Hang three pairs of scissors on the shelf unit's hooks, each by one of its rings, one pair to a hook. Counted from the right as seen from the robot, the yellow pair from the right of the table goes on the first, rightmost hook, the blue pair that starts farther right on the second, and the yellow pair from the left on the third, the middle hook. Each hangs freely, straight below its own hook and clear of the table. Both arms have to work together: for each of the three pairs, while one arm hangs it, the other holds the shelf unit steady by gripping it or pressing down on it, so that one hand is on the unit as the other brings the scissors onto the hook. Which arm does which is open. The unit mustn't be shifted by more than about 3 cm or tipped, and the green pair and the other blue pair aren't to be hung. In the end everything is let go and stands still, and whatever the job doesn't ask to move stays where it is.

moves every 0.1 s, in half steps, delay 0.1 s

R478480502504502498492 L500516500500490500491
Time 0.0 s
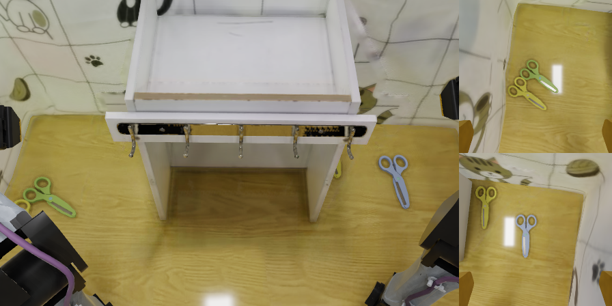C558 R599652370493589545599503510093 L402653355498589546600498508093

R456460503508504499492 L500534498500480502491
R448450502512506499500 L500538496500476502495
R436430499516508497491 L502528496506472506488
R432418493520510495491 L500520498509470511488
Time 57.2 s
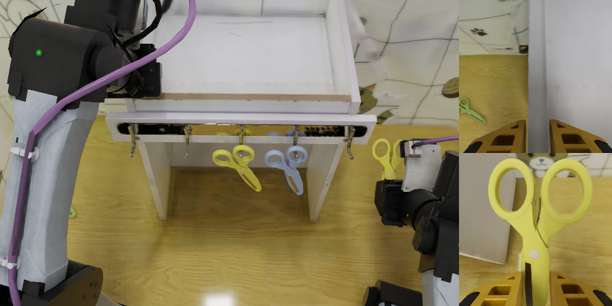C558 R565675342491567573600508505016 L465630366502578563600499498013

R463458433527486490490
R461456435527482488490
R464458447521482489490
R466446447525478486490
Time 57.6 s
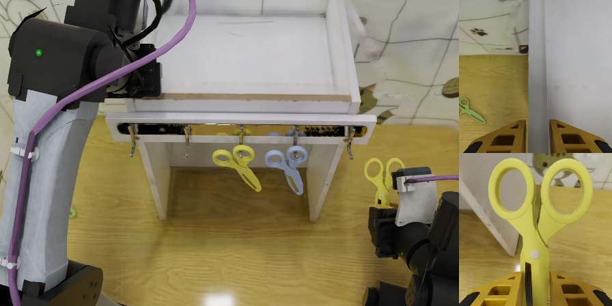C558 R559671331488557581599502514016 L465630366502578563600499498013

R462440449529470484490
R461436453533460484490
R469436460533458484490
R484436479533464486490
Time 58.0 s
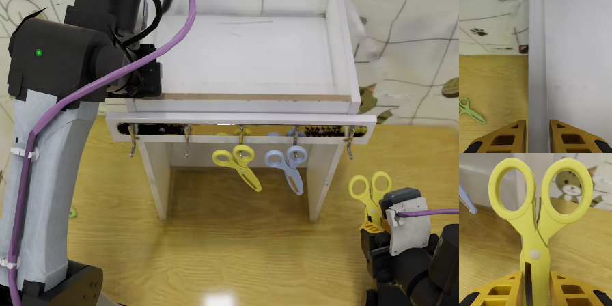C558 R552665322472548583593493535016 L465630366502578563600499498013

R494432494535472489490
R495428514537472489490
R492418529543474491490
R495420540540484495490
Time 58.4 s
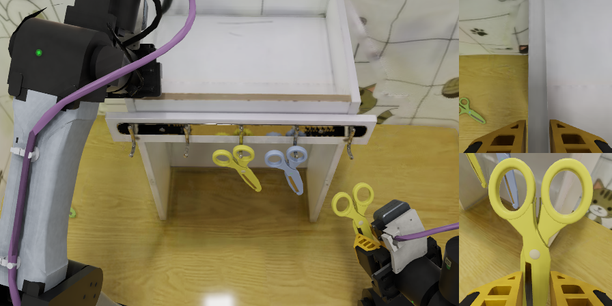C558 R548663319454544577581484557016 L465630366502578563600499498013

R499430544532498498490
R500442548524506500490
R496452548518508499490
R492456548516504499490
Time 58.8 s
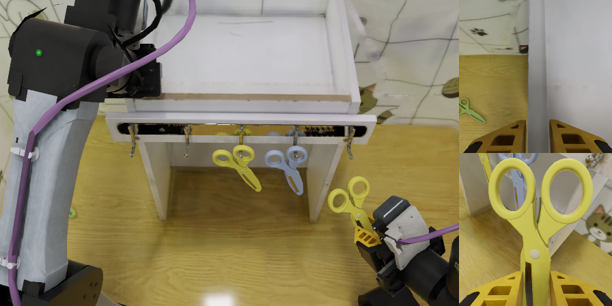C558 R547659322451539578577478560016 L465630366502578563600499498013

R493460544516504499490
R495462538516504501490
R498464534514508503490
R500464530514508503490
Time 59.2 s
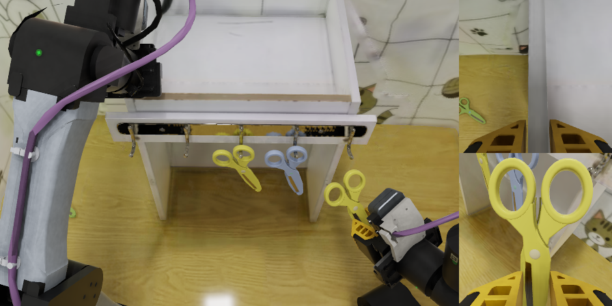C558 R546658323450539578575475561016 L465630366502578563600499498013

R498464528514508503490
R498466528512506505490
R498466528512506505490
R494468524512504505490
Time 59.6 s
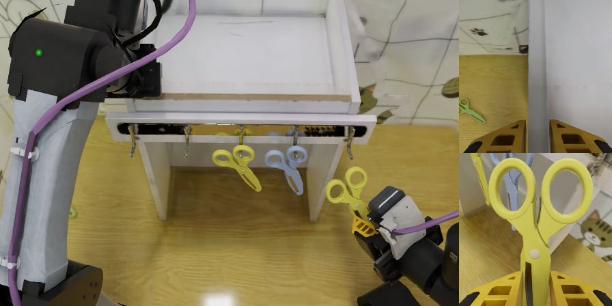C558 R547658324451538578576474560016 L465630366502578563600499498013

R499472518510508507490
R501476512508506507490
R494484502506496504490
R490492497502492502490
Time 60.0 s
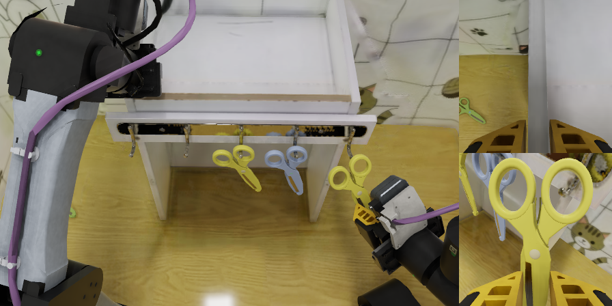C558 R546654327452534581577472557016 L465630366502578563600499498013

hold
R504500500
R506500500
R504500498
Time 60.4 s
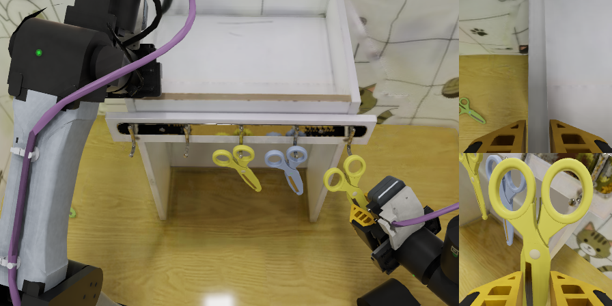C558 R546654327451533581577473558016 L465630366502578563600499498013

R504500498
hold
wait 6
R502506504496502498490
R501514510492506495490
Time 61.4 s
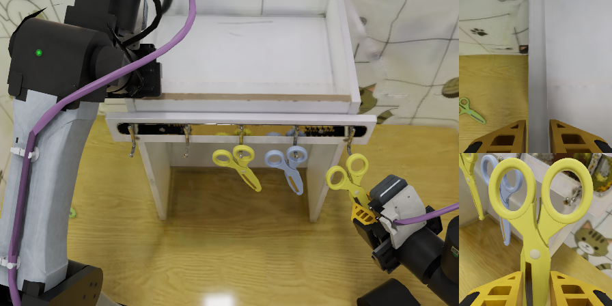C558 R546654327452533581578473557016 L465630366502578563600499498013

R501520518488508493490
R498522522484508493490
R493516512488500493490
R489512507492496495490
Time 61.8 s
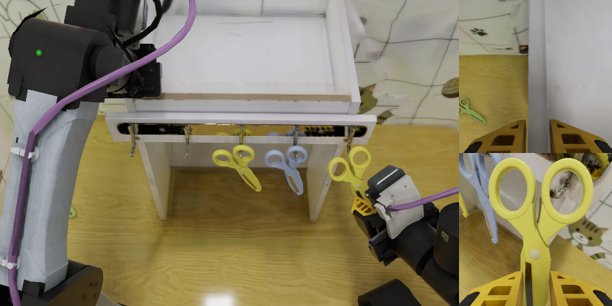C558 R548656331459539583581474552016 L465630366502578563600499498013

R494508504494496496490
R496506504494498496490
R496508506494498496490
R496510502496498496490
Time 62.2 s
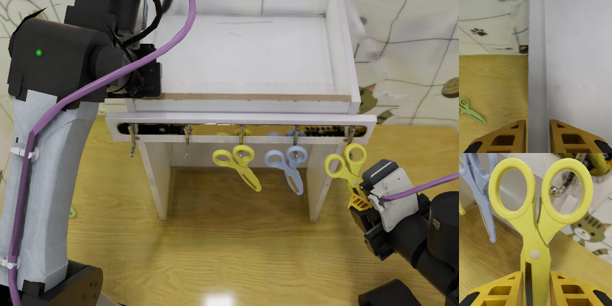C558 R547657333461543581581475552016 L465630366502578563600499498013

R496512498
R498516494
R498520494
R502520496
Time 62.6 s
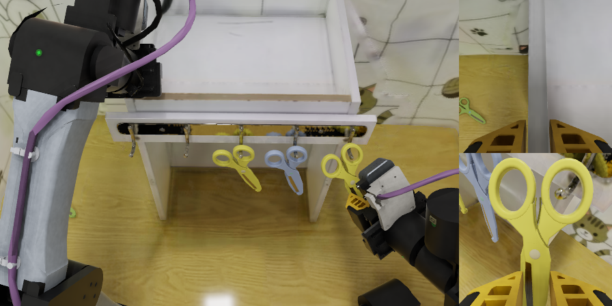C558 R546657332459544580580475555016 L465630366502578563600499498013

R504520496
R504522498
R502522498
R502522498
